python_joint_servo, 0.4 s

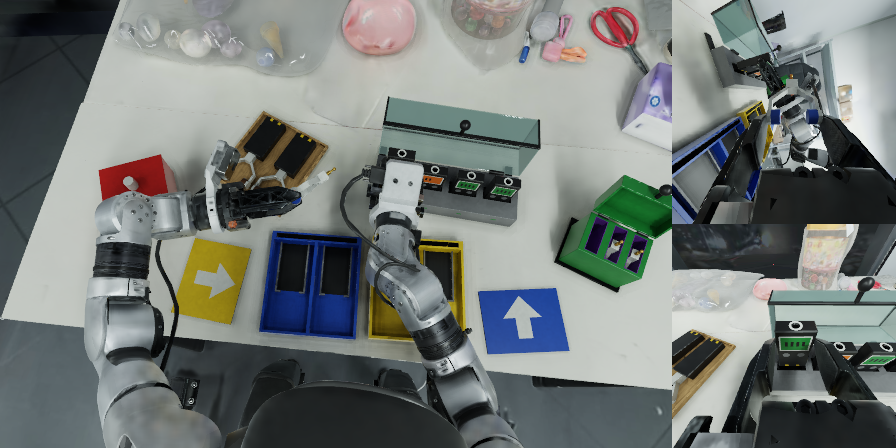R joints -41 -2 26 2 31 33 -46, 416 -31 100, 96 -2 -28, -2 -100 0, 40. L joints -42 47 -2 33 -78 77 -50, 318 109 146, 31 -95 -3, -25 -11 96, 54. Camera 94 17 692, 34 5 -94, 15 -99 0
right.servo_j([-0.709, -0.040, 0.459, 0.036, 0.546, 0.569, -0.799])
right.gripper.move(0.040)
left.servo_j([-0.732, 0.827, -0.028, 0.568, -1.363, 1.352, -0.867])
left.gripper.move(0.054)

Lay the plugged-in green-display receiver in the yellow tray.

right.servo_j([-0.739, -0.163, 0.650, -0.007, 0.405, 0.602, -0.765])
right.gripper.move(0.029)
left.servo_j([-0.732, 0.837, -0.050, 0.570, -1.381, 1.340, -0.865])
left.gripper.move(0.043)
